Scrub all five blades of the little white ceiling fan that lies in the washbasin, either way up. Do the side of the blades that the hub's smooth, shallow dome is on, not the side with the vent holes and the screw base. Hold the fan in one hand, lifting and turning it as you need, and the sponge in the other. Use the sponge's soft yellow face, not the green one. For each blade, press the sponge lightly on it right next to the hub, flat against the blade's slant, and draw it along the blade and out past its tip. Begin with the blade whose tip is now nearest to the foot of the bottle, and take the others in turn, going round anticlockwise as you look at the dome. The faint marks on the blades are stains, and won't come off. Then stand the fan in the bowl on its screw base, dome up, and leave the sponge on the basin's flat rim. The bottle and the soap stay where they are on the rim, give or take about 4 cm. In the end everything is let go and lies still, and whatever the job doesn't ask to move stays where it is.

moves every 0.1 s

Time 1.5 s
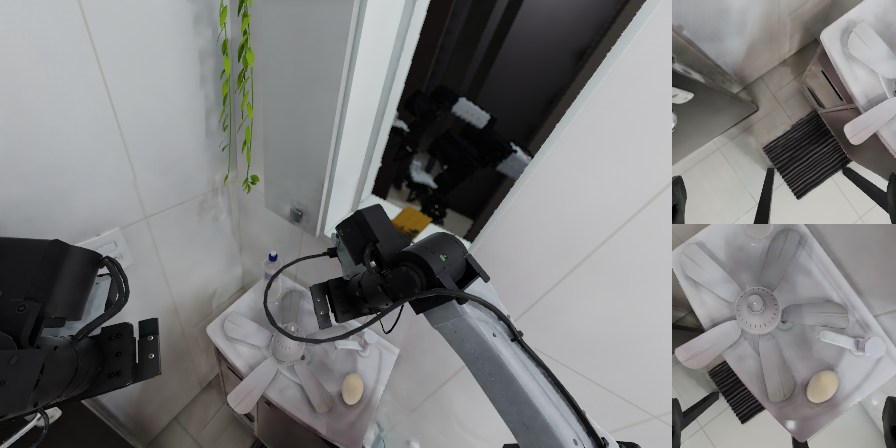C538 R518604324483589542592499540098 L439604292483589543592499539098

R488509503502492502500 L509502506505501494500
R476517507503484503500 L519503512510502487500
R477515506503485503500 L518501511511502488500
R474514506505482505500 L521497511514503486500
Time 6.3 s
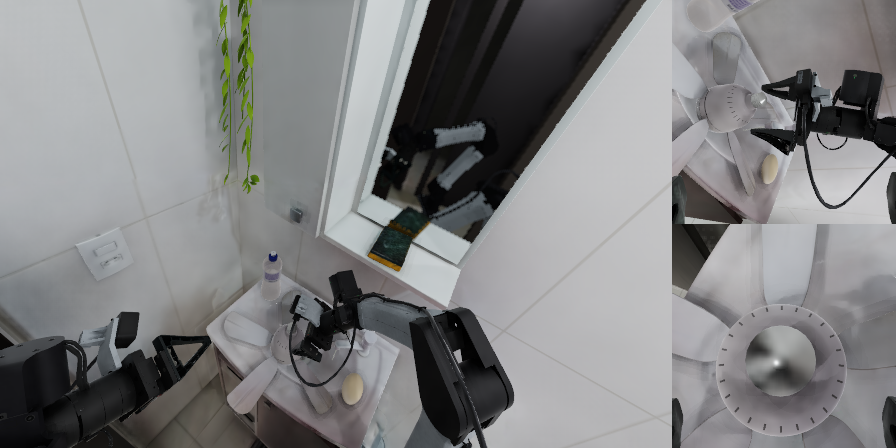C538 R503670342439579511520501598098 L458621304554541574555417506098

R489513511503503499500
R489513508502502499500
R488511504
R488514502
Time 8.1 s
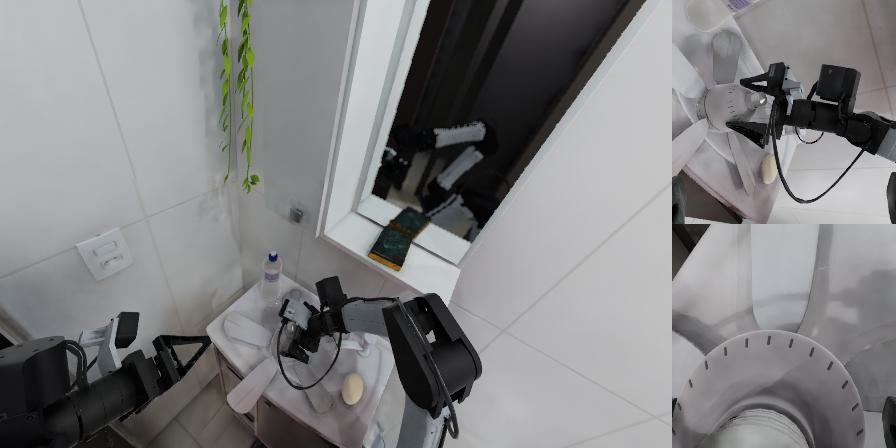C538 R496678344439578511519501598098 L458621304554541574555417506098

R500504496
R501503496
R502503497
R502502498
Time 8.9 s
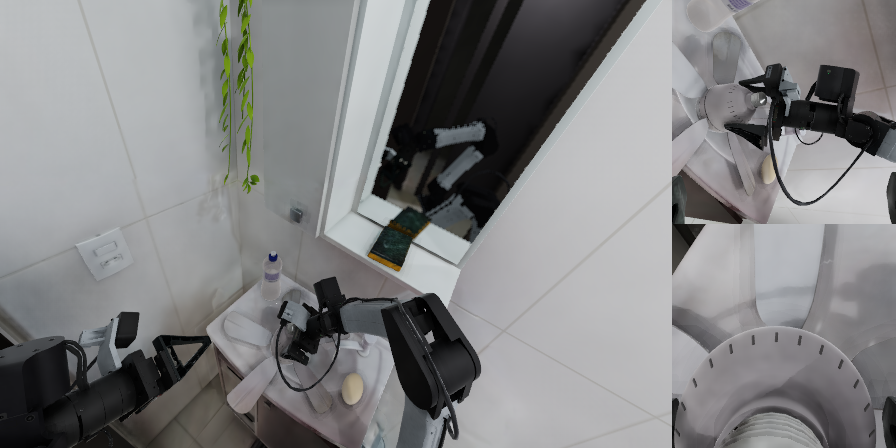C538 R497679343441580511519501598098 L458621304554541574555417506098

hold
R500500499500500500476
R500500500500500500476
R500500500500500500487
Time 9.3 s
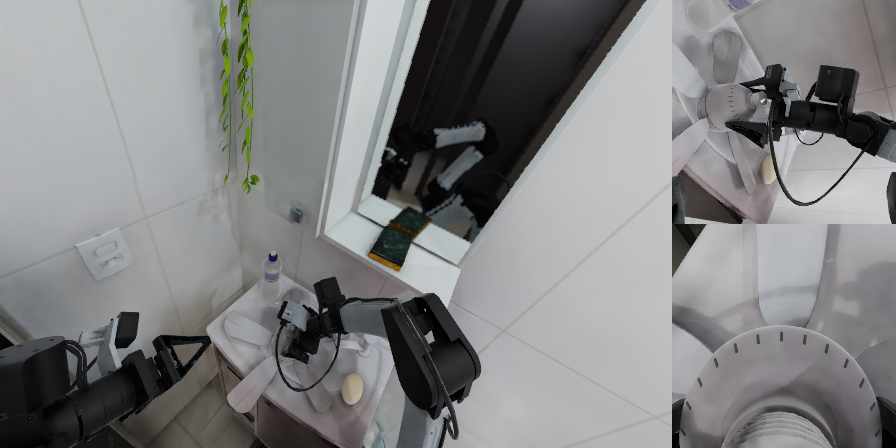C538 R497679343441580511519501598088 L458621304554541574555417506098

R500500500500500500487
R500500500500500500487
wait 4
R503494494499500500490
R506487488497500499490
R507480484497500499490
R508472482497500499490
R508464479497501500490
R507456480498501501490
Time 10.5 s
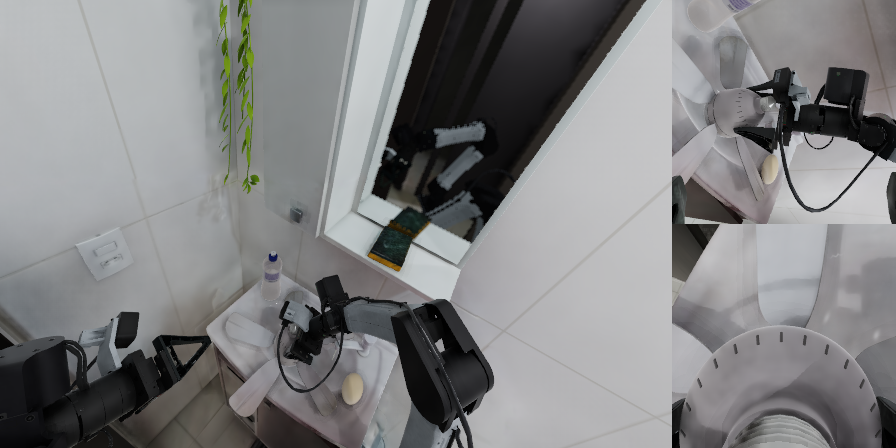C538 R499674341443582510519502598088 L458621304554541574555417506098

R508451476498503501490
R508448472497503501490
R506458474496503501490
R496470471496503504490 L502501497500501500500
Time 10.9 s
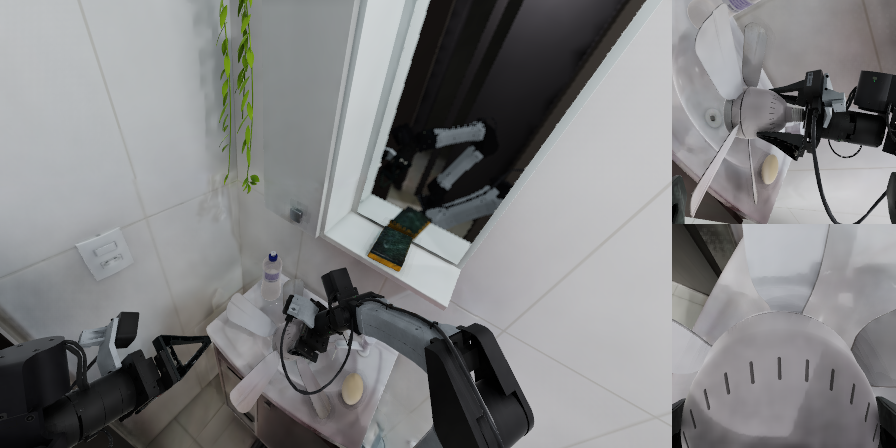C538 R500662337444581514521498598088 L458621304554541574555417506098

R488480470497503506490 L503502496499502500500
R481482465491506510490 L500494491500502500500
R477482462484509513490 L496486488502502500500
R477480464475513514490 L492475484504502500500
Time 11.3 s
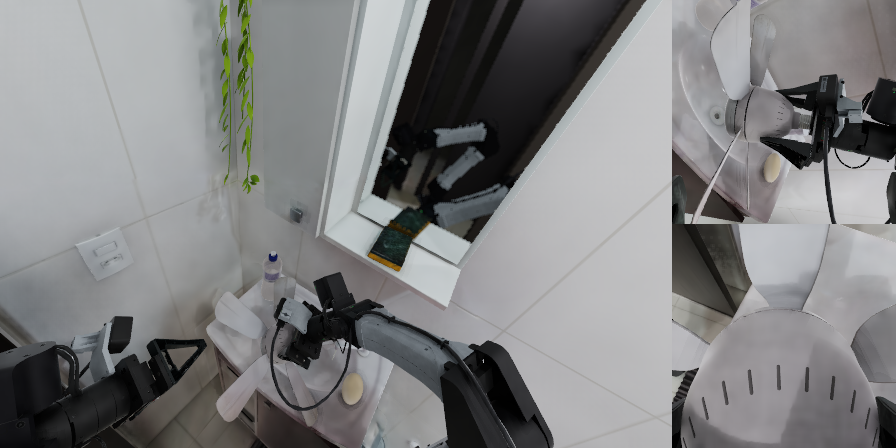C538 R494658331440578515522499598087 L456621302552542574555417509098

R477479463468516515490 L492465483507502500500
R479476470469515516490 L493459486510503500500
R476468484477513519490 L495460488511503499500
R477465494481511521490 L496466492511504497500
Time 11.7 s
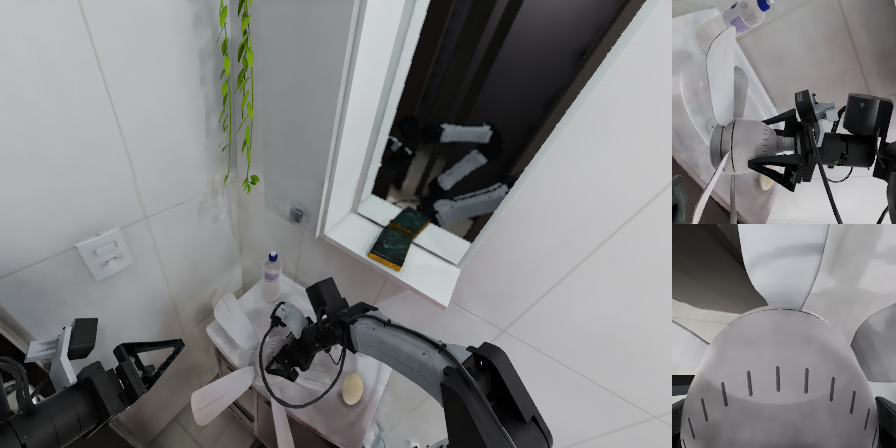C538 R491658322436577501538530587087 L451613298549537579554416505098

R479465499482509522490 L497471494511504495500
R482465504483509523490 L498477497510505494500
R485467509484508524490 L498480498511505494500
R488468515484509524490 L499487500510506494500
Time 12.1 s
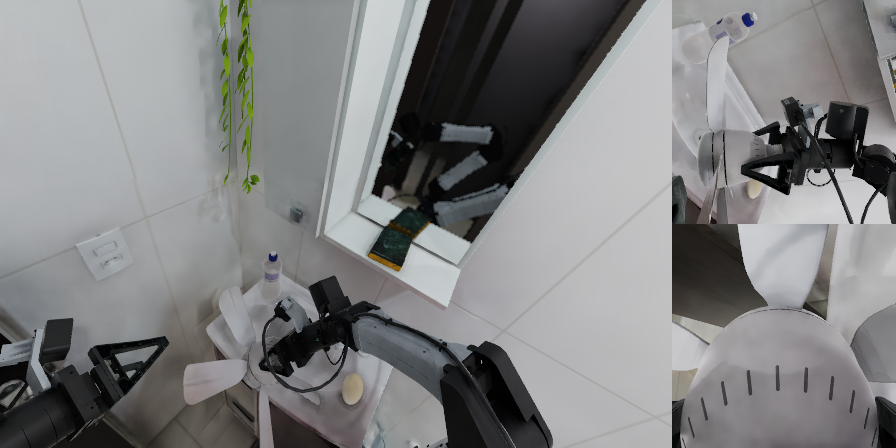C538 R489655321428569495543551575087 L448608297550529582550413500098

R491470515483509525490 L500494500509507493500
R491469510481508525490 L501499501508507493500
R492467507481507526490 L501501502508507493500
R493465508482506526490 L501504503507508493500
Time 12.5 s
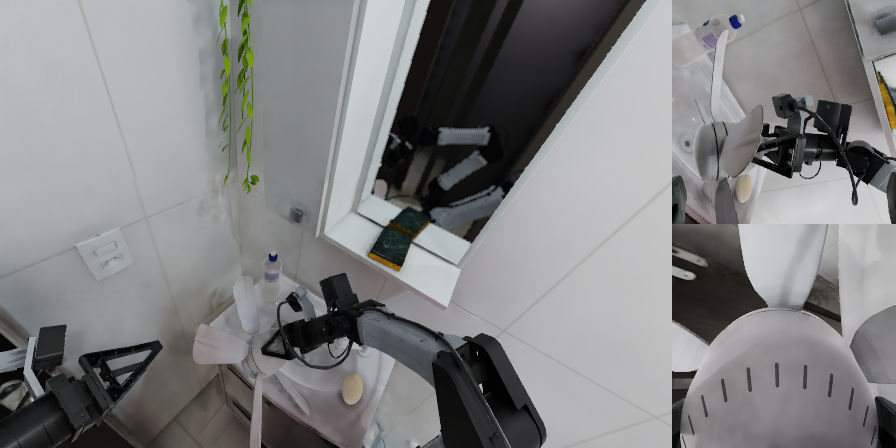C538 R489652324418557493544571555087 L447610297554521582545411494098

R494463508483506526490 L502505504507508494500
R492460507483505525490 L503506505506508495500
R492458505483504525490 L505507505506507496500
R490455503483503524490 L505508508505506498500
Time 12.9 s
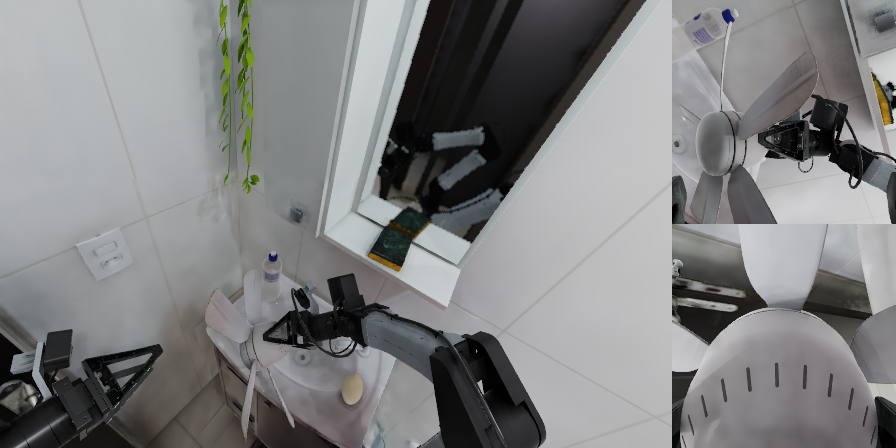C538 R487647326410543492539586533087 L447615298557516580540409490098

R490454502483503524490 L505509511504505499500
R489454500483502523490 L509509514503505499500
R489453499484502522490 L513509516503505499500
R488453500486502520490 L516509518502504499500
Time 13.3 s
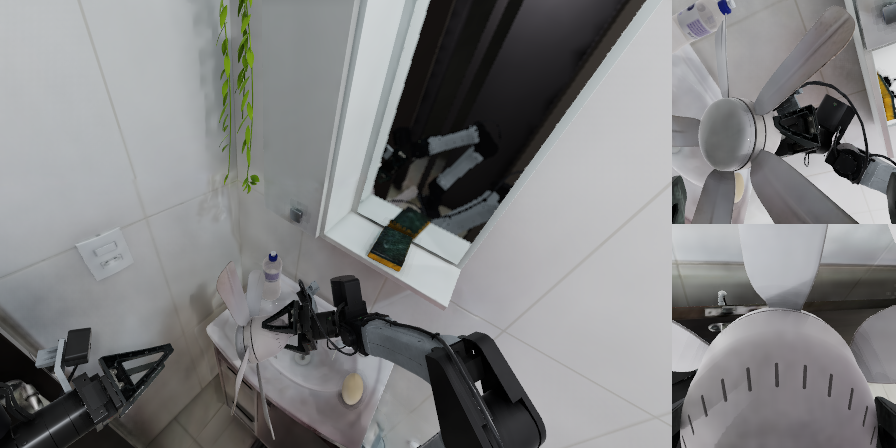C538 R485643327405530493529595505087 L450619301561514578537408487098

R489454501488502519490 L515509521501503500500
R489458499490501518490 L517508522501502500500
R489462496491500517490 L518509522500501499500
R491467495493500516490 L519509521500501498500
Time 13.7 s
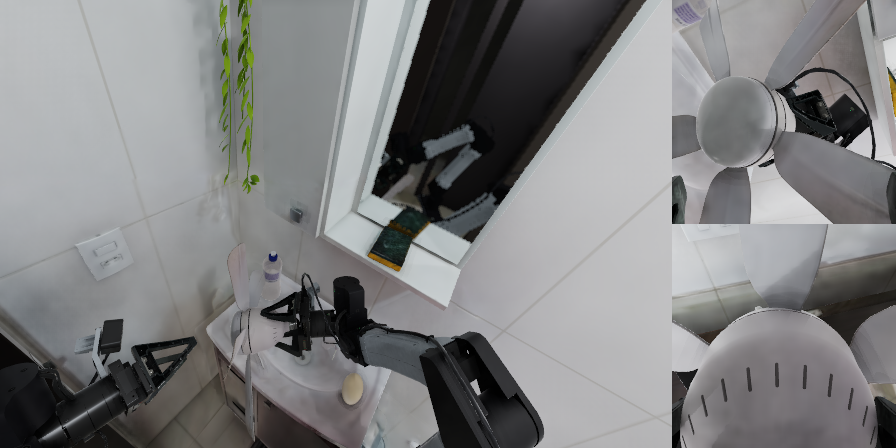C538 R482639327402519496520597483087 L456622307564514575536408487098

R493470495495499515490 L517508519
R496470495499499514490 L513506517500500499500
R497471495502498513490 L511504514
R498471494505498511490 L510503512500500499500
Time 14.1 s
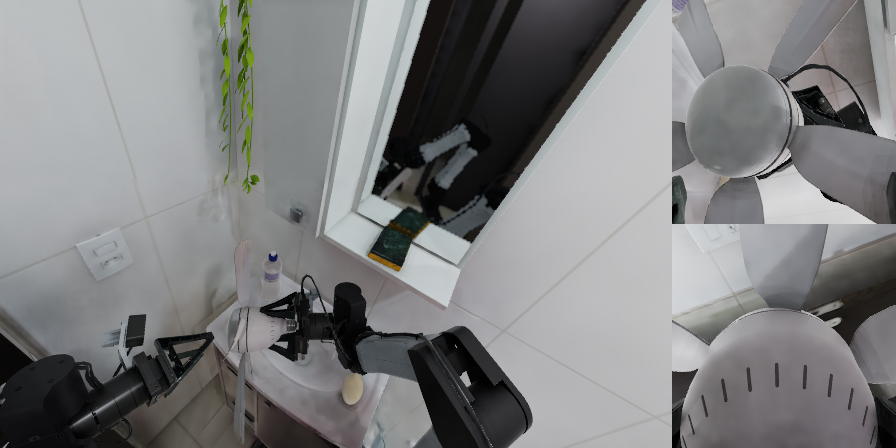C538 R481637327401512497512594469087 L461624310566514574534407487098

R498474494506497510490 L509503510
R499476493507497509490 L509503509500501499500
R499478493507497509490 L509504508
R500479492507497509490 L509505507500502500500
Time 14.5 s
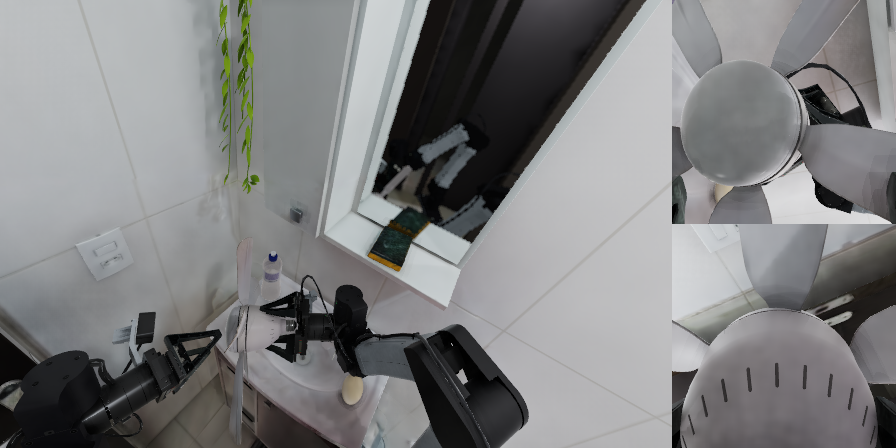C538 R480636326400509497509593463087 L464625311567514573533406487098

R500479493508497509490 L509505507
R500478494509497508490 L506504506
R500478494511497507490 L504502505
R500478494512497507490 L502501505
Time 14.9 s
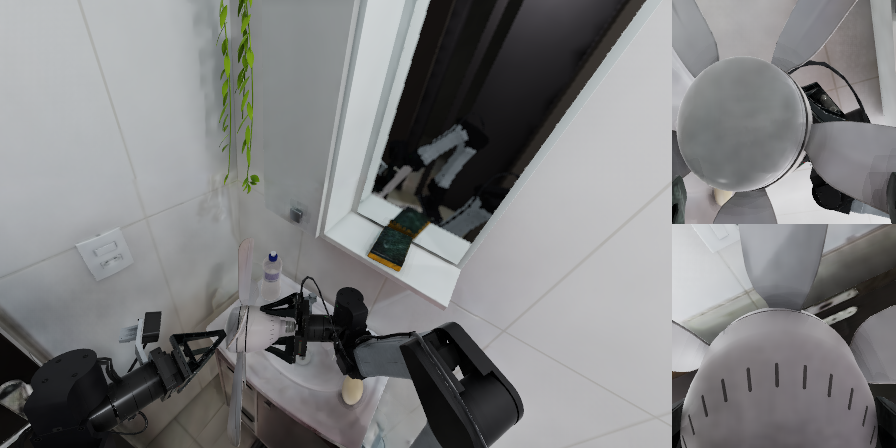C538 R480636326400507497508591460087 L465626312568514572533406488098

R500479494512497506490 L502502505
R500479495512498506490 L502502504
R501481496512498506490 L502501504
R501482497511499506490 L502501503
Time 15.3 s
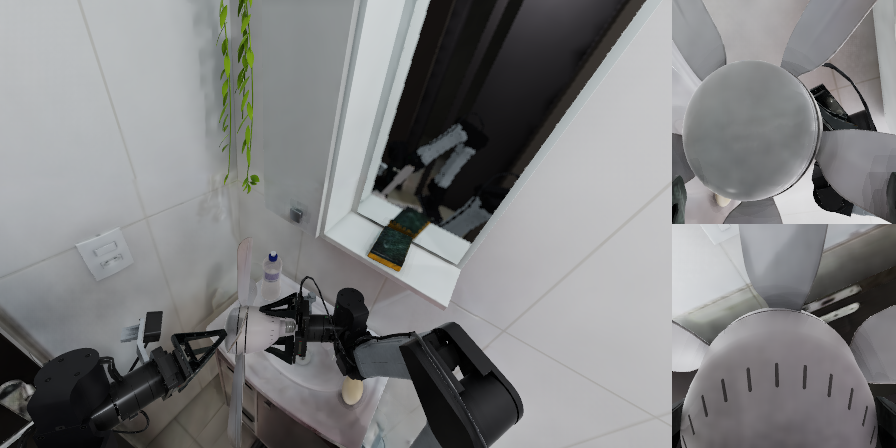C538 R480635325400505495507593463087 L465626312568514572533406487098

R501483498510499505490 L502500503
R501487499507500504490 L501499502
R500490500505501502490
R500493501503501501490
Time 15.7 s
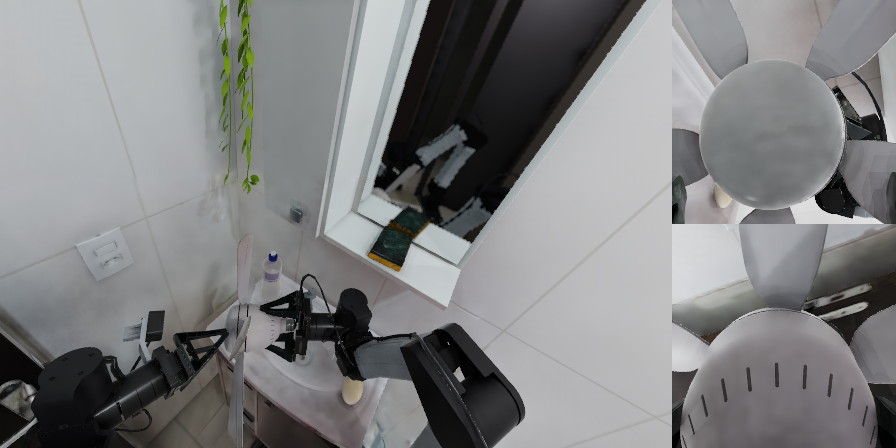C538 R480631324400502494504595470087 L466626313568514572533407487098

R500497501
R500501502
R500502502
R500502502
R500502502
R500502502
R499503499499495499490 L500497502502508497500
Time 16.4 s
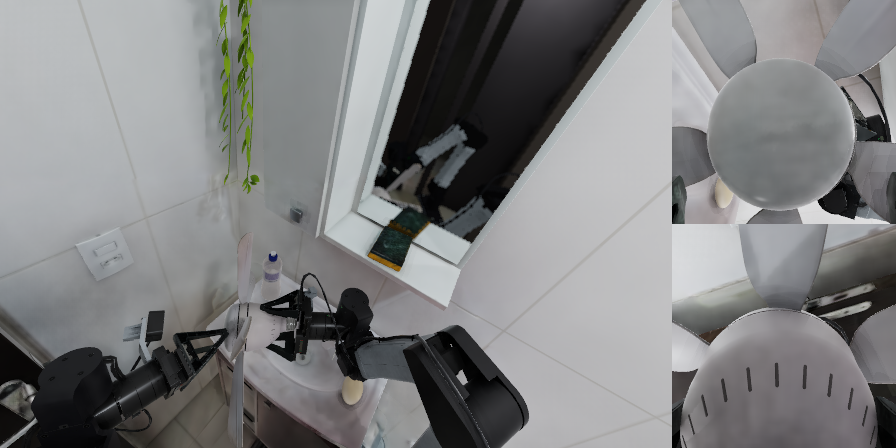C538 R480630324400502494503596471087 L466627313568514572533407487098

R498504496498490499490 L500495503504516494500
R496503497498488499490 L496495506505520493500
R495503501499488499490 L495492505506520494500
R496505503498490499490 L496489503507519495500
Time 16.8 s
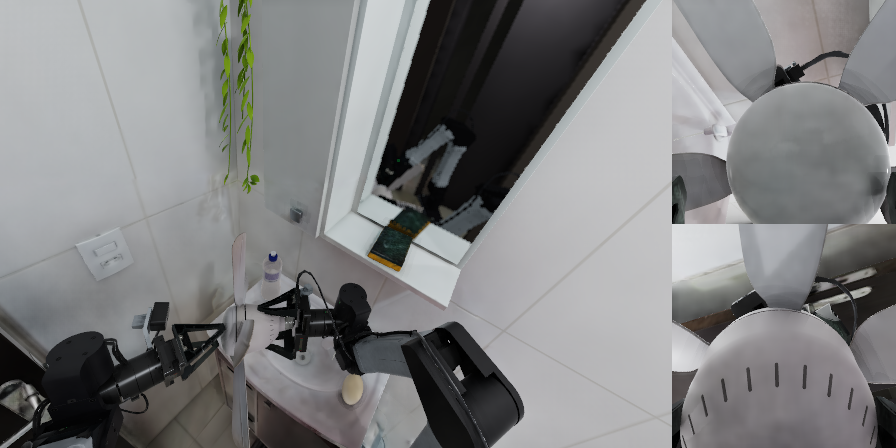C538 R479629323401501485505596473087 L464628317578509562524405483098

R498507503497493498490 L499489498506515497500
R498508503497494498490 L498493497505512497500
R498507505497495498490 L497496498503510498500
R497506507497496499490 L495499501502509498500
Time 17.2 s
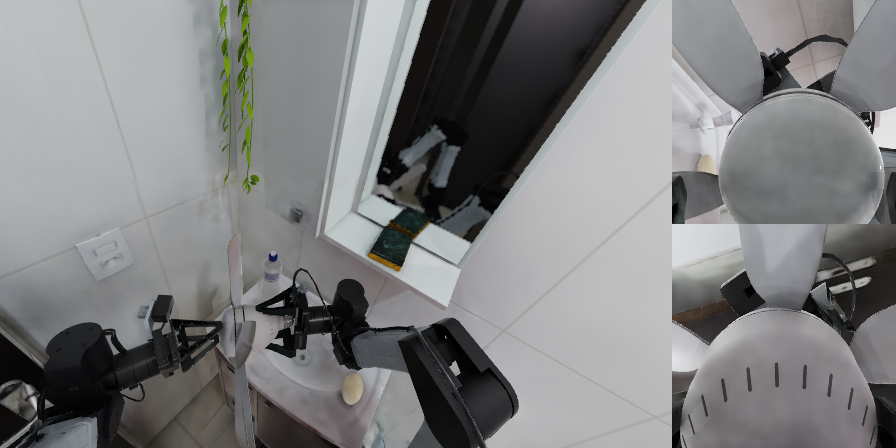C538 R479629322402501480507596473087 L464627318584504555520405477098

R497507508497496499490 L494499502502508498500
R498507507497497499490 L494499502502507498500
R499505507497497499490 L496499500501505498500
R499504506498498499490 L497497498501504499500
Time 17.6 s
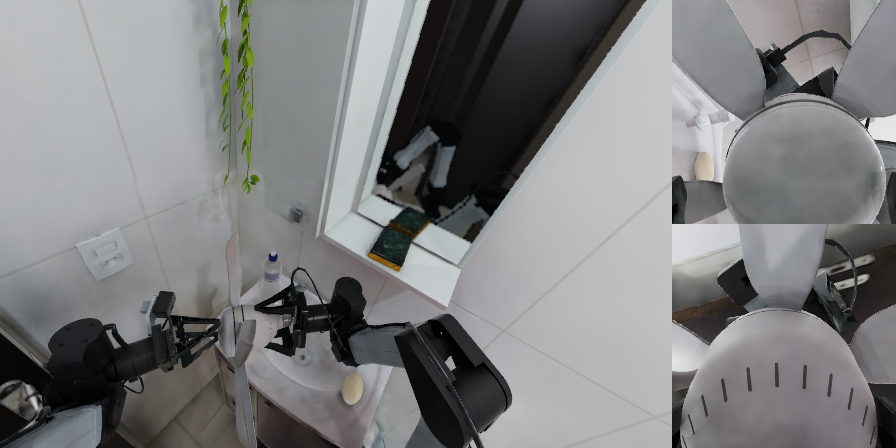C538 R478629323402501478507596473087 L463628319586502551517405475098

R499504506498498499490 L497496497501503499500
R499506505497499499490 L497498497
R499506506497499499490 L497499498
R499506504497499499490 L497501498
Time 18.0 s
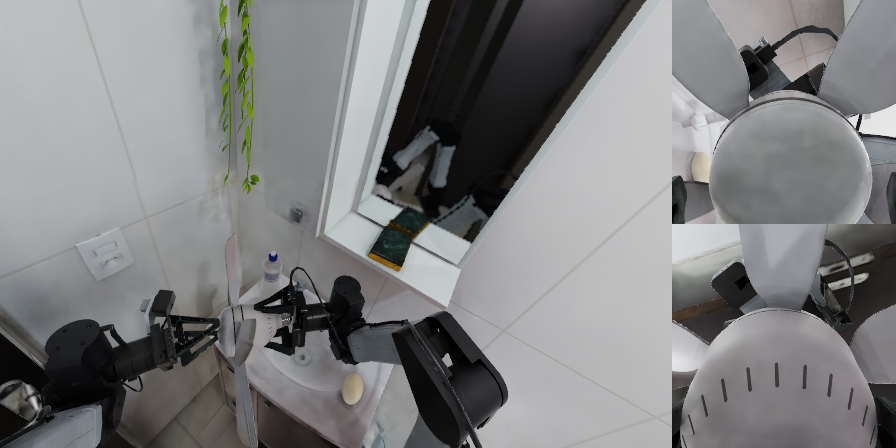C538 R478630323403501477508596473087 L463627319587501550516405474098

R500503503 L497501499
R500500501 L498500499
hold
hold
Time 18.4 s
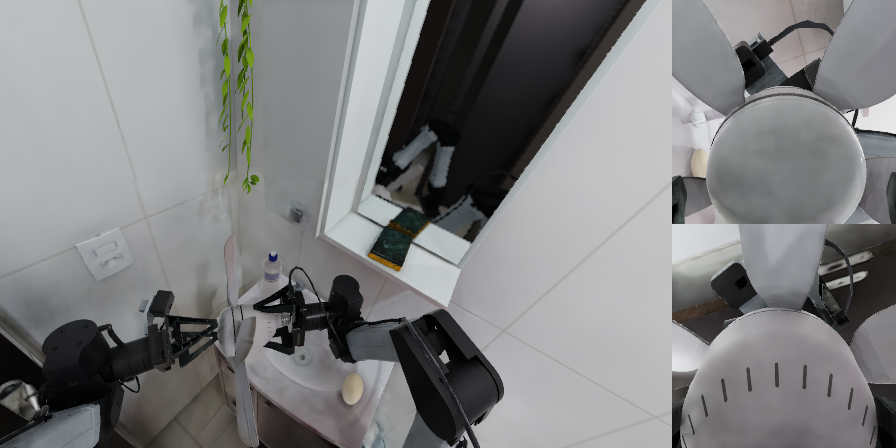C538 R478630324403501476508596472087 L462627318587501549515405474098

hold
hold
L505501508499498501500
L509501515499496501500
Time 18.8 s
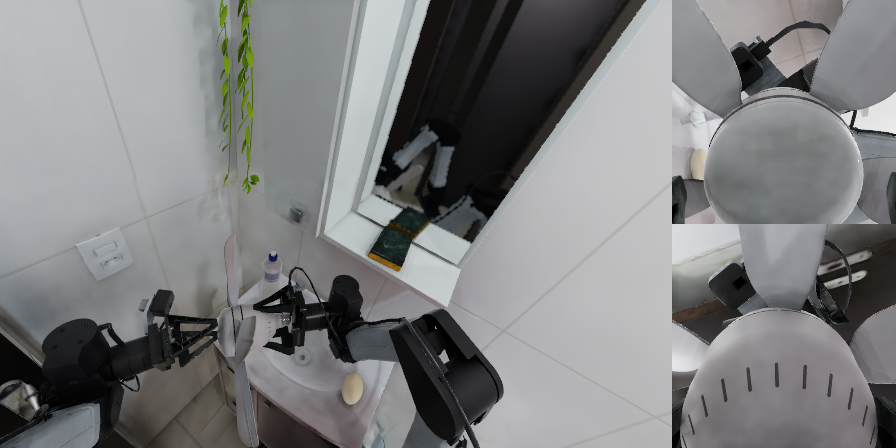C538 R478631324403501476509595471087 L462627319587501549516405474098

L508502515499496501500
L512503513499497501500
L513504512499497500500
L514503511499497500500
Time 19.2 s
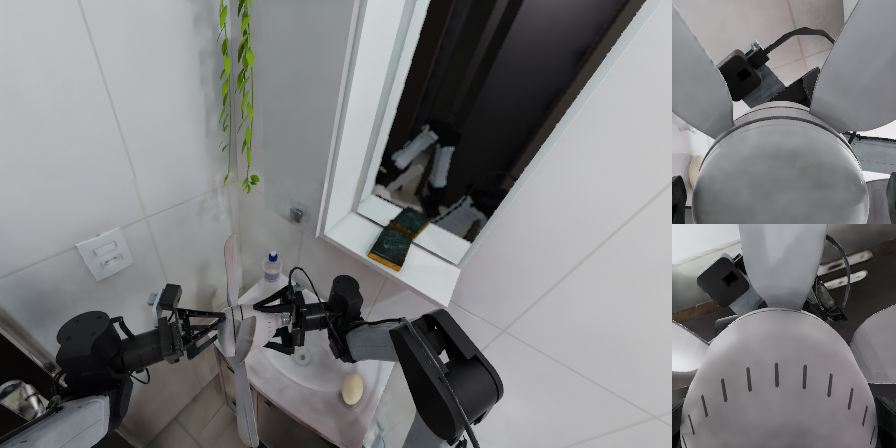C538 R478630324403501476508595471087 L466626322587501549516405473098

L511502510
L509501508500497501500
L508501506
L510503505
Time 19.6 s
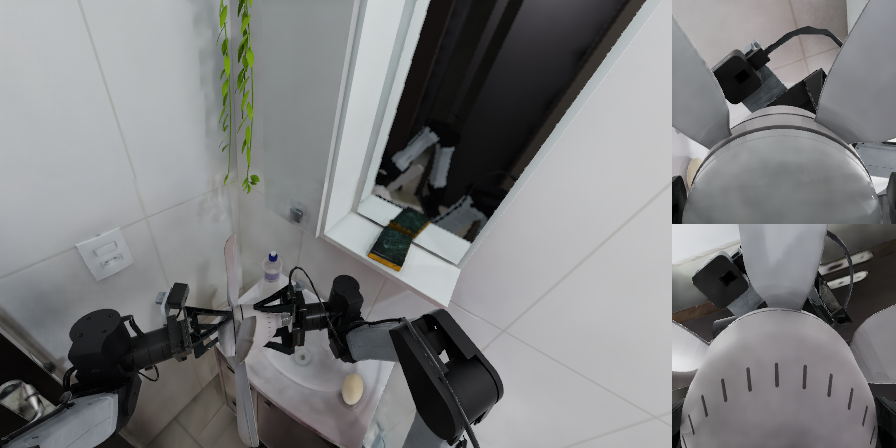C538 R478630324403501476508595471087 L468626323587501549516405474098

L511503504
L509504502500499500500
L506505500
L504504500
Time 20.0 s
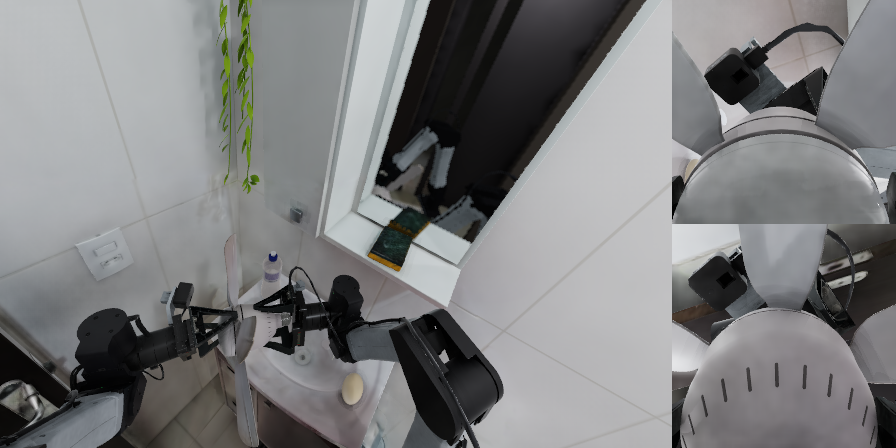C538 R478630324403501476508595471087 L470626323588501548516405473098

L504505500
L504505500
L504505500
L504506500
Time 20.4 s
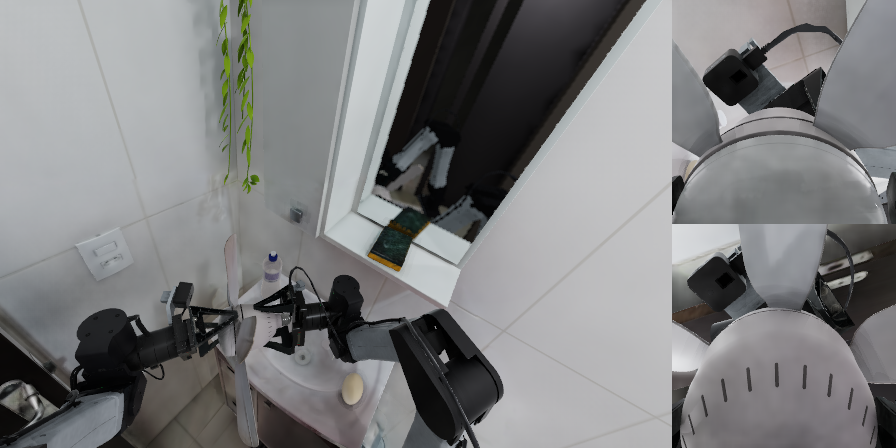C538 R478630324403501476508595472087 L470626323587501548516405472098

L503505500
L503505499
L501504499
L500503500
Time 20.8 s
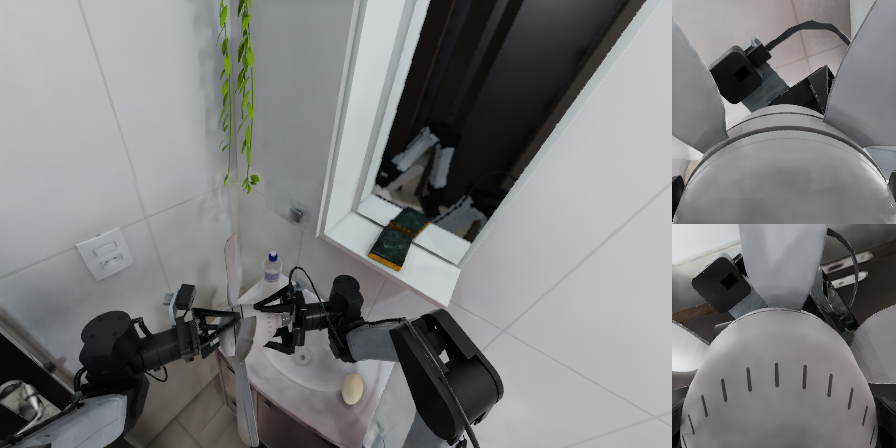C538 R478630324403501476508596472087 L471627323587501549516405473098

hold
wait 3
L502500501
L504500502
L504500501
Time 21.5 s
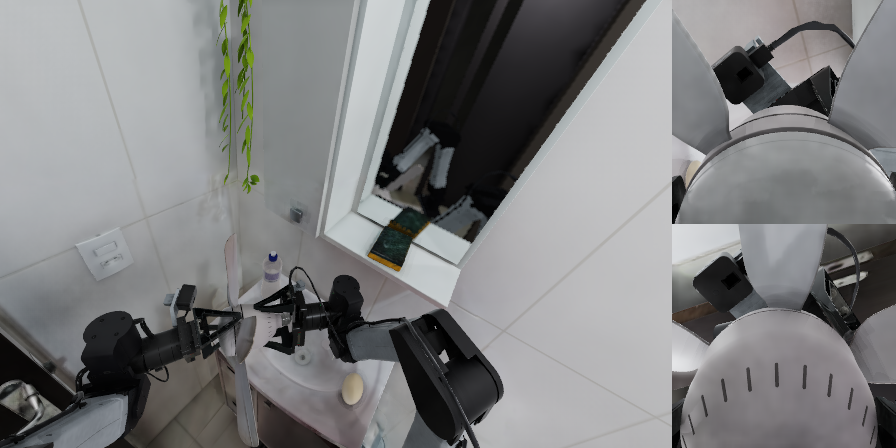C538 R478630324403501476508596472087 L471628323587501549516405474098

L503500500
hold
hold
hold
hold
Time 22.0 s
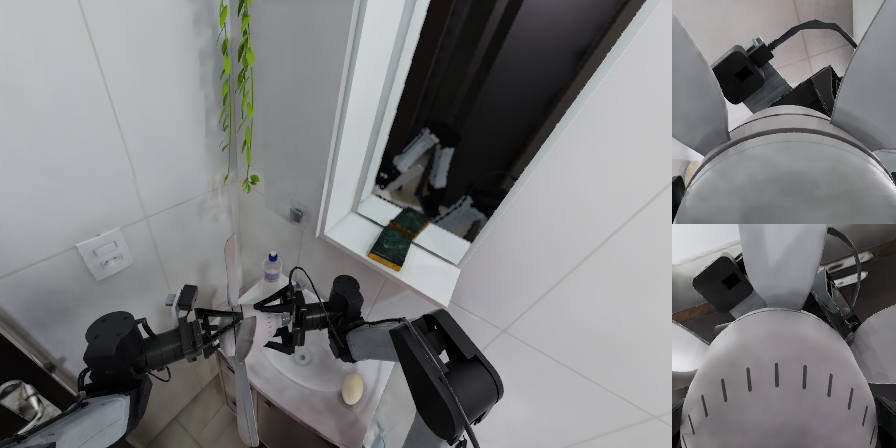C538 R478630324403501476508596472087 L472628323587501549517405474098

L501499500500501500476
L500499500500501500476
L500500500499501500481
L500500500499501500481
L501500500499501500481
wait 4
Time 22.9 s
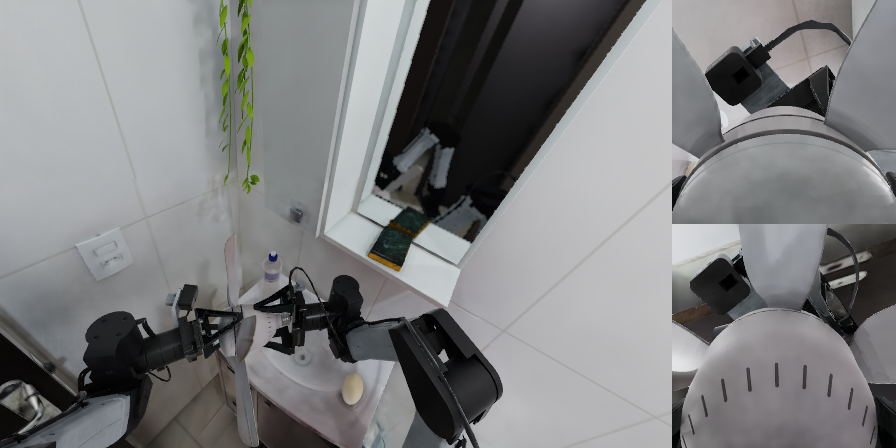C538 R478631324403501476509595471087 L472628324587501549516405474093

R500499500500500500514
R500499500501500500512
R500499500501500500510
L500496500503500501490
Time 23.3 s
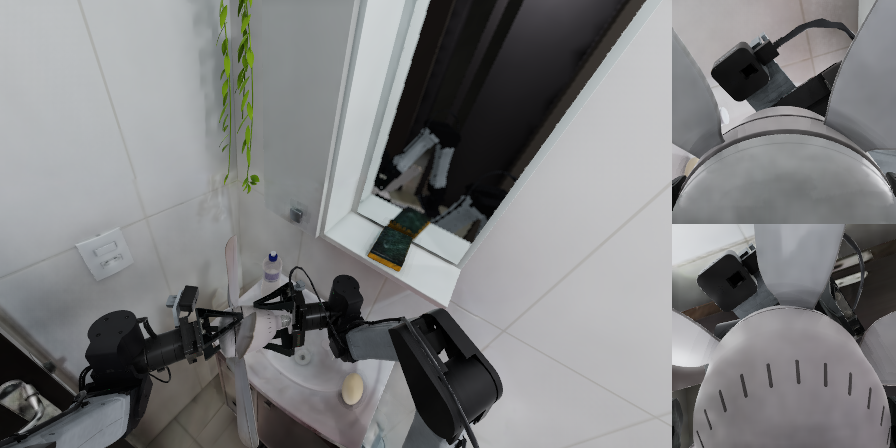C538 R478630324403501476508595471098 L472629324587502549516404477093

L500495500504500501490
L500496500503500501490
R515500503500503500500 L500497500
R529501507500505499500 L500498500501500501490
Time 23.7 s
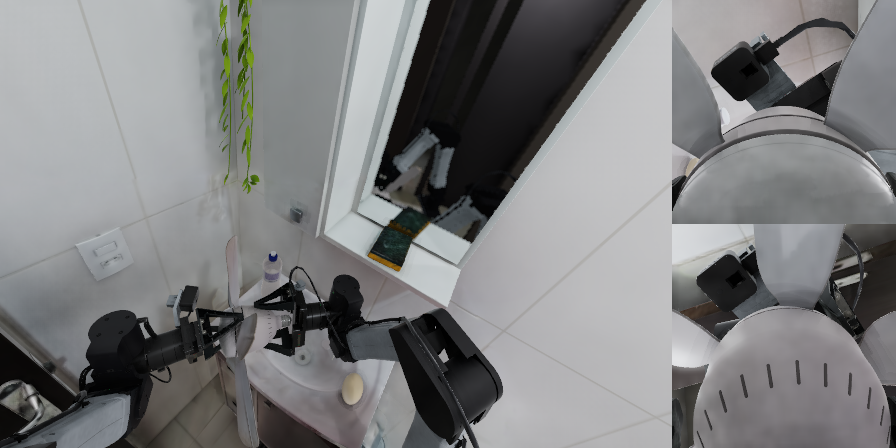C538 R479630325403501477508596472098 L472629324587503549516404476093

R539504514500513498500 L498500500499498500490
R541507517500520498500 L495502500496497499490
R523518513501521493490 L488504494490493498490
R506531513500522489490 L482506487485490497490
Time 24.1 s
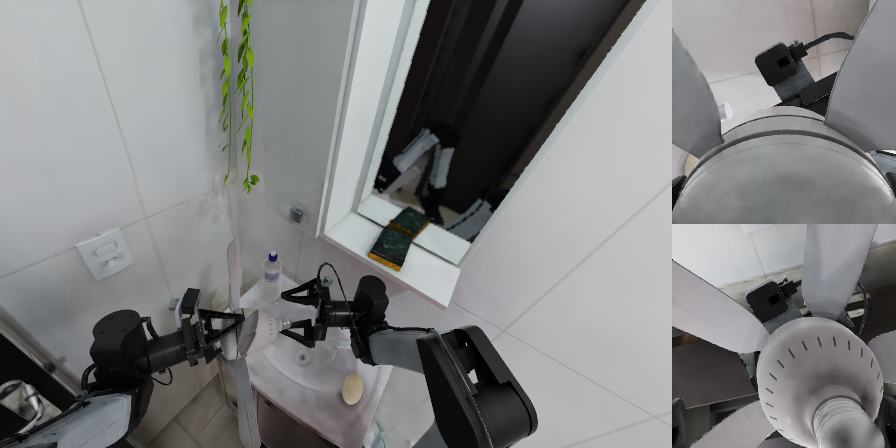C538 R490628330400502493504597477094 L472631323587504549515403481093

R496536513502522484494 L479507480481488496490
R493538512503522480500 L477505476480487496490
R494536505504520476500 L480506476480487496490
R496536501504518474500 L484507476480488496490
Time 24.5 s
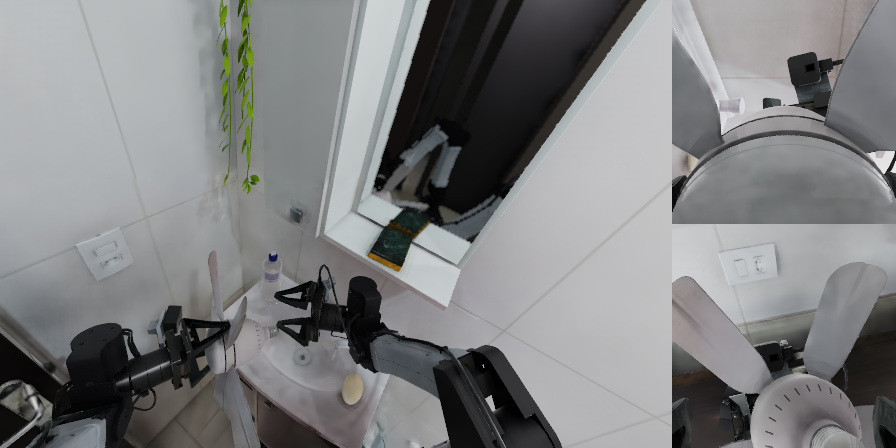C538 R487633335403517516515598485089 L466635317580514559512401508093

R501531498504516473500 L487507477480488497490
R504526497504516472500 L488507478479488497490
R508516495504515472500 L489507479479488497490
R511509494504515471500 L490508478479489497490
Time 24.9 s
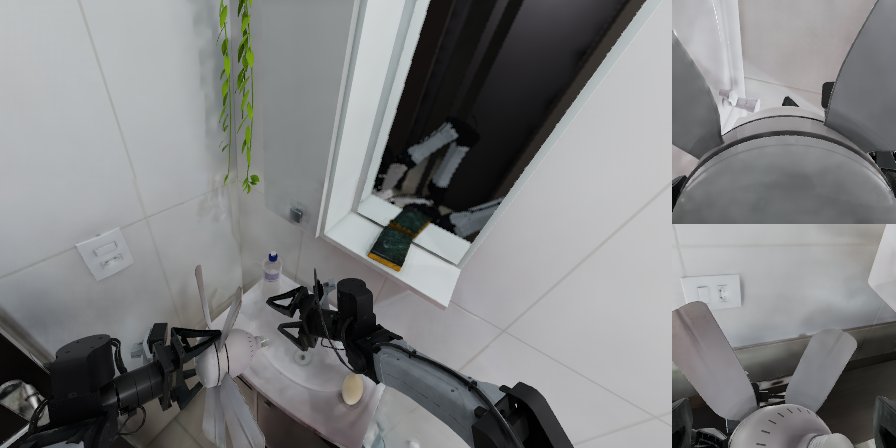C538 R486634333412536532535593491089 L463638312573526564508405530093

R515503492503515471500 L491509478478489497490
R519501491502515471500 L492509478478488497490
R523498489500515471500 L492506479478488497490
R526495489499516471500 L492502481479488497490
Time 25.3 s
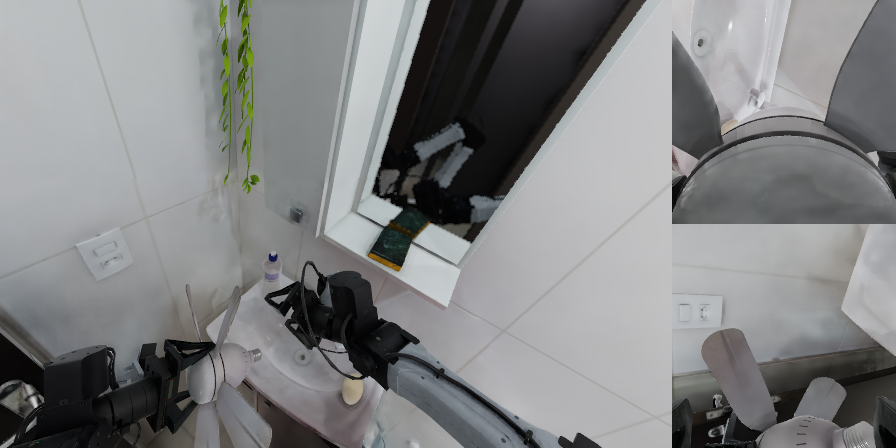C538 R489625331426550545553585493089 L461643307565542563504415552093

R529491488499515471500 L492500482480488497490
R532489487499515471500 L492496485481488497490
R535488488499515471500 L491490487483488497490
R537487489499514471500 L491488489484488498490
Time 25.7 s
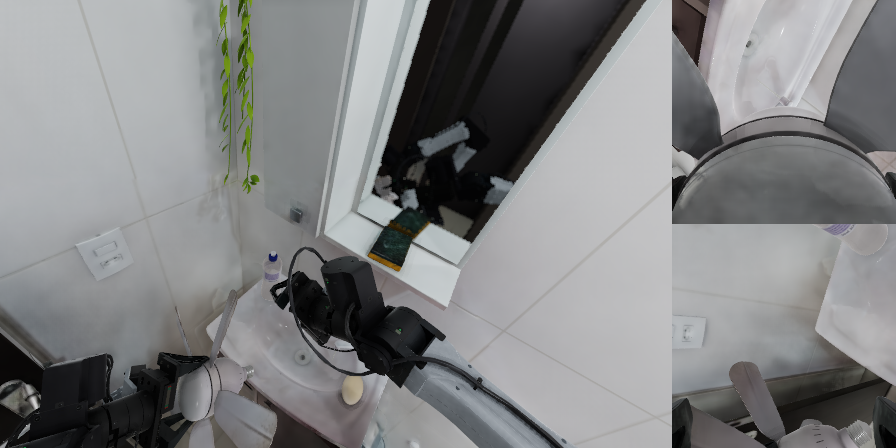C538 R494613328443560556568573490089 L459647301559556558498429570093

R533498491498512476500 L493487492489491497490
R533498493498511475500 L494488492489491497490
R534498494498511472500 L494488491488490497490
R528497496498508476500 L495486493491491497490
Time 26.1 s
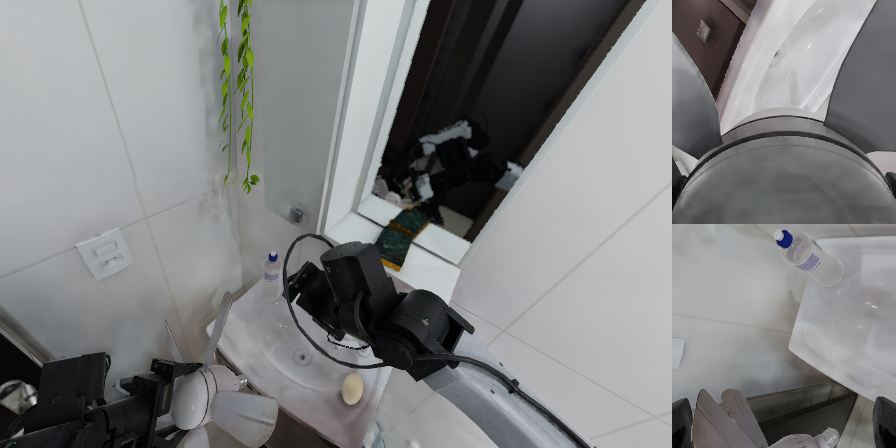C538 R500605327457566562577563486089 L458648298554565554493440579093

R529494498500508474500 L495485493490490497490
R533496499500509472500 L495486492488489497490
R526500500500507475500 L496486494491490497490
R529497503501508474500 L497487493489489497490
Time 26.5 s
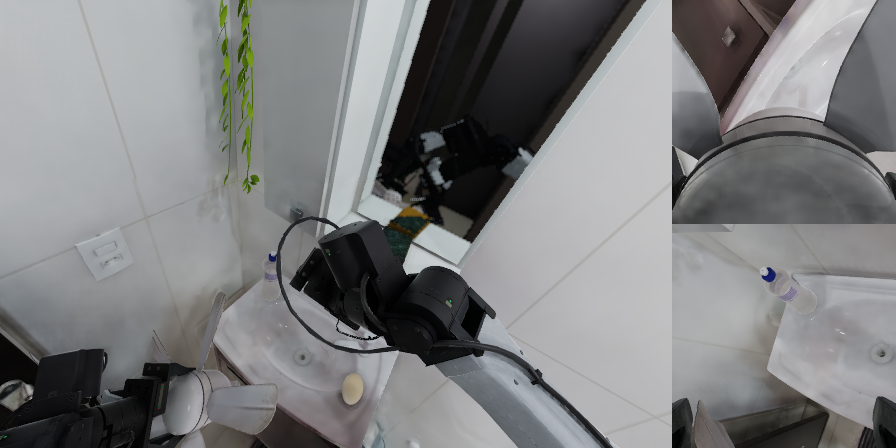C538 R507595327473568568585550483089 L455648295549573548486452586093

R532494505502509471500 L498489491486488496490
R534488510503510469500 L498488491483487496490
R538487513504510468500 L498489490482486496490
R541491515504511468500 L499492490480486496490
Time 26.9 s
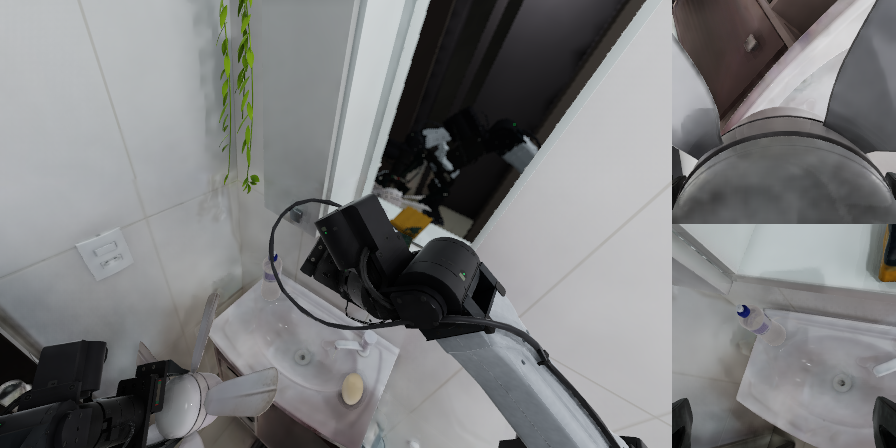C538 R514586330492566574592534480089 L454646293544580542478465591093

R543492517504512468500 L500496489478486496490
R543494518503512470500 L501498490479487497490
R541497517502512473500 L502497491481488497490
R536500514501511476500 L502496492484489497490
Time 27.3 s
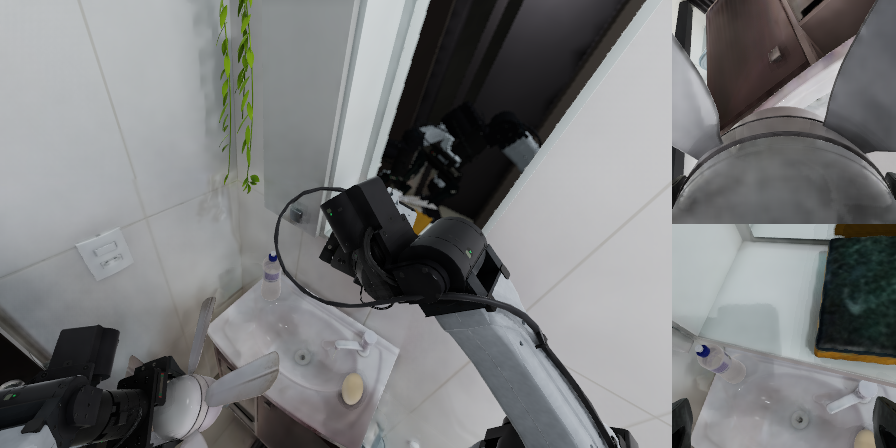C538 R524580335511561579594518473089 L454647292540586531470481593093

R526503510500508480500 L502496493488490497490
R521504509499507483500 L502496494490492497490
R518505509499507485500 L503495495491493497490
R518505509498507486500 L503494497492494497490
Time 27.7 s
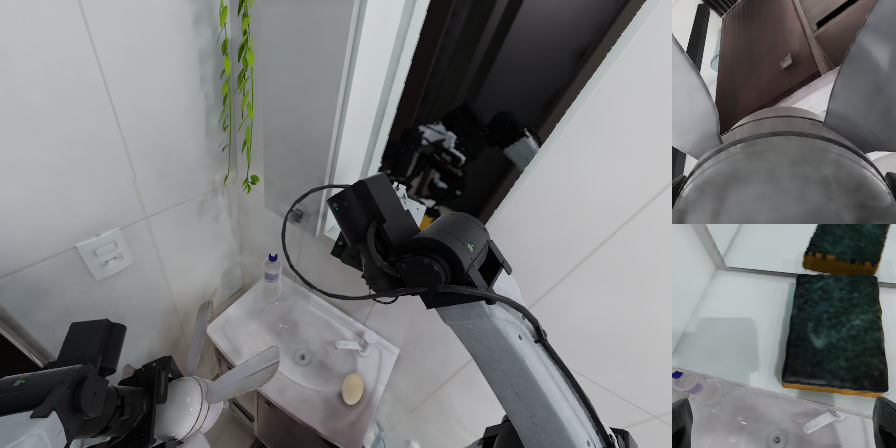C538 R529578337520557580594511469089 L454647291539589526466488593093

R516505509498507487500 L503494498493494497490
R514506508498506488500 L503494497494494497490
R514507507498506488500 L503495497494494497490
R513507507498506488500 L503495497494495497490
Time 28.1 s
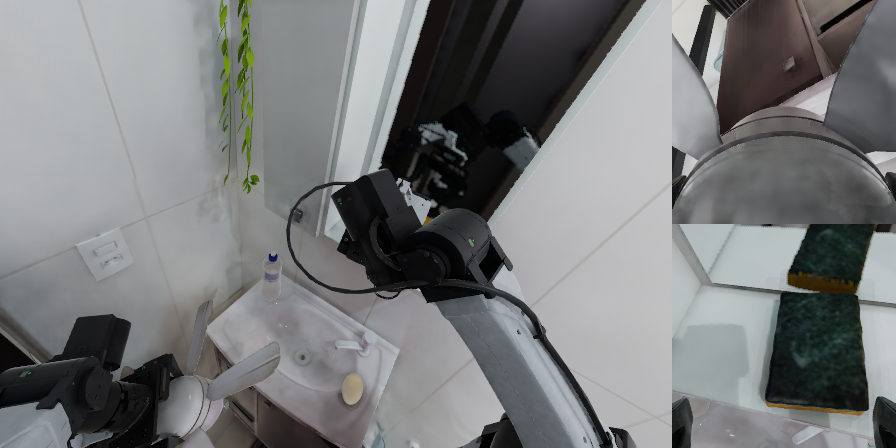C538 R533576339525555580594507465089 L454647291538590523464492593093

R513507507498506489500 L503495497494495497490
R510508507497505490500 L503495497495495497490
R507508506497504491500 L503495496496495497490
R505509505497504492500 L503495497496496497490
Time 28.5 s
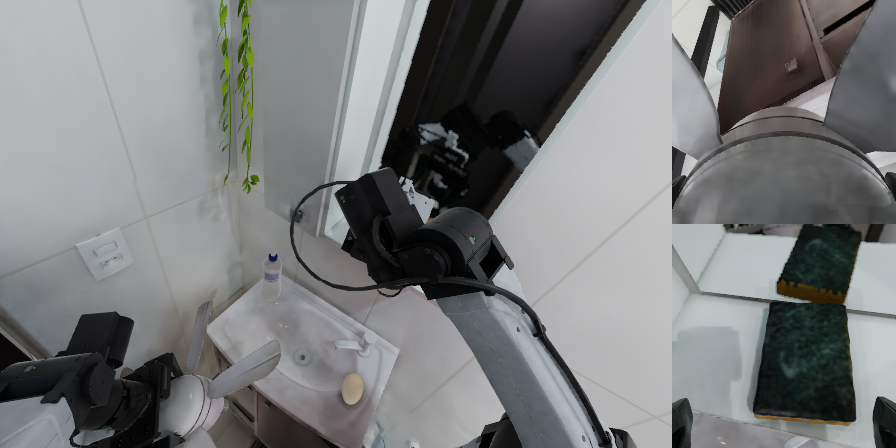C538 R535576339528554579593505464089 L454646291538590521463494593093

R504509504497503492500 L503495497497496497490
R504509504497503493500 L502495498498497498490
R504509504497503493500 L502497498498498498490
R504509504497503493500 L502498498
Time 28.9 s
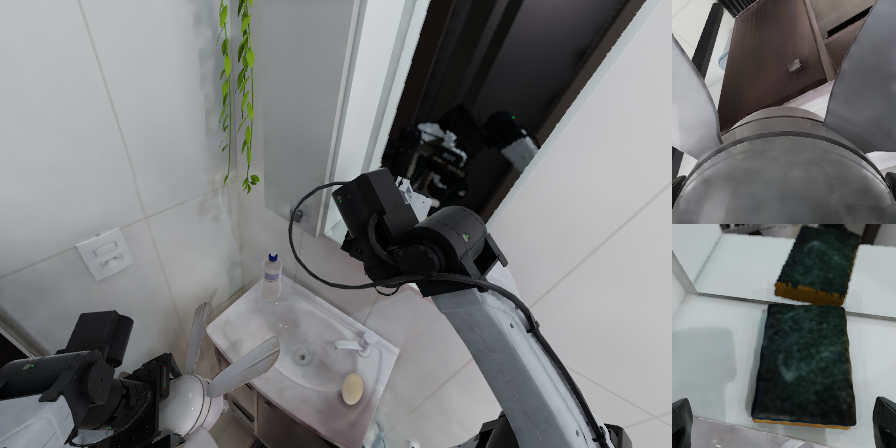C538 R535577340531553579593502463089 L454646290538590520460496591093

R503508502497502495500 L502498499
R503505500498502497500 L502499500
R502504499
R501503499
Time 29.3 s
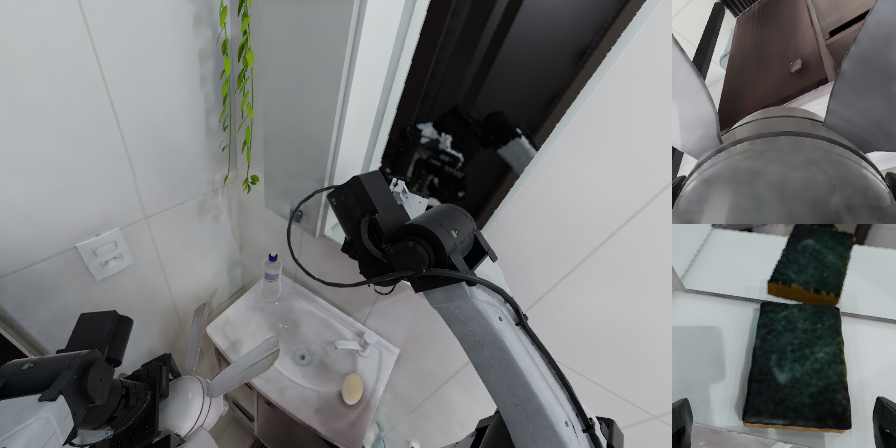C538 R536577340534553577592498461089 L454646290538590520459497591093

R500502500
R499502500
R499502500
hold
